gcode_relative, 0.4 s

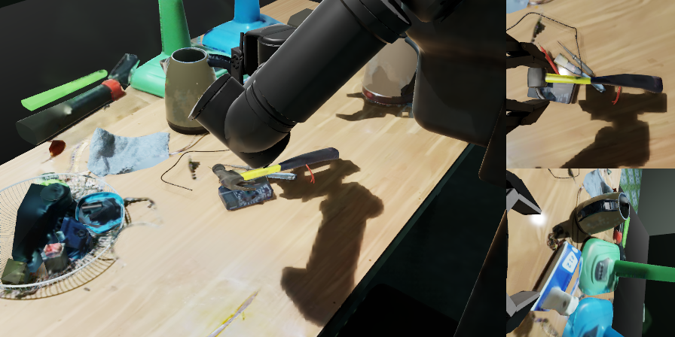R 453 -331 185, 76 21 -61, 27 -96 0, 107. L 356 32 125, 1 -1 -100, -94 34 -1, 49. Camera -204 769 766, 49 -63 -61, -79 -61 1

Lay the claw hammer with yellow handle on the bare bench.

T2 G91 G1 X-0.2 Y-1.3 Z-6.1 A0.1 B0.1 C-0.4 S48.1
